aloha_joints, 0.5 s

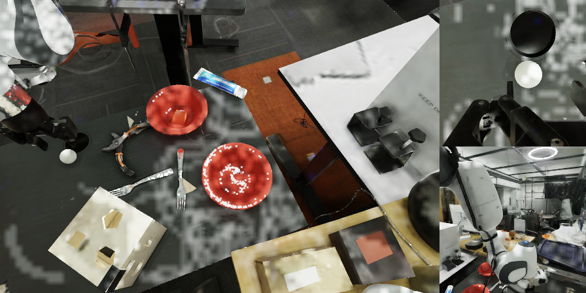R joints -25 53 4 -108 -11 163 -23, 565 -204 81, 2 -1 -100, -15 99 -2, 66. Camera 834 207 624, -45 0 -89, -2 100 0
[-0.439, 0.929, 0.064, -1.878, -0.200, 2.843, -0.395, 0.76]

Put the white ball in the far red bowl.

[-0.474, 0.977, 0.083, -1.812, -0.199, 2.799, -0.441, 0.76]
